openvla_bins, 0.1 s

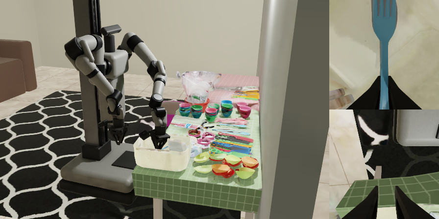R -231 167 1707, 0 94 34, 35 -31 88, 21. L -33 203 1686, -11 95 31, -51 -32 80, 9. Camera 821, 0 -94 -34

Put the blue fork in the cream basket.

128 128 128 128 128 128 59 128 128 128 128 128 128 10
